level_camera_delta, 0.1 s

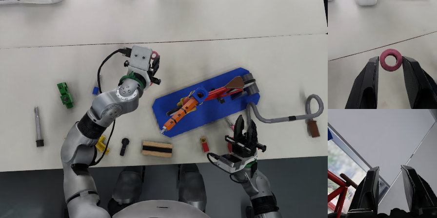R 189 661 68, -13 -67 73, 64 -62 -45, 23. L -39 727 254, 35 52 78, 93 -12 -34, 23. Camera 862, -1 99 15, 100 1 0

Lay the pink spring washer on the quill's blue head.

R500500500500500500501 L515449501511520493477
